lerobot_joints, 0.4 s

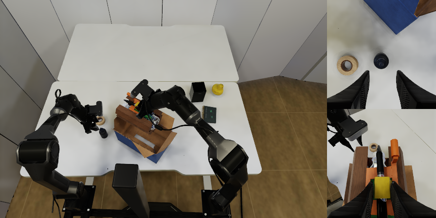R joints 43 100 -103 12 61 -19, 304 44 321, 32 57 -76, 87 -50 -1, 22. L joints 4 92 -63 -17 63 87, 306 273 130, 7 -26 -96, -97 -26 0, 38. Camera -144 -48 997, 54 0 -84, 4 -100 3
{"right_j1.pos": 42.7, "right_j2.pos": 99.5, "right_j3.pos": -103.5, "right_j4.pos": 12.4, "right_j5.pos": 60.6, "right_j6.pos": -19.0, "right_grip.pos": 23, "left_j1.pos": 3.8, "left_j2.pos": 92.2, "left_j3.pos": -63.3, "left_j4.pos": -16.6, "left_j5.pos": 62.8, "left_j6.pos": 86.6, "left_grip.pos": 38}

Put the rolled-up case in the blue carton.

{"right_j1.pos": 43.6, "right_j2.pos": 98.6, "right_j3.pos": -105.4, "right_j4.pos": 11.9, "right_j5.pos": 58.7, "right_j6.pos": -17.7, "right_grip.pos": 0, "left_j1.pos": 3.8, "left_j2.pos": 92.2, "left_j3.pos": -63.3, "left_j4.pos": -16.6, "left_j5.pos": 62.8, "left_j6.pos": 86.6, "left_grip.pos": 39}
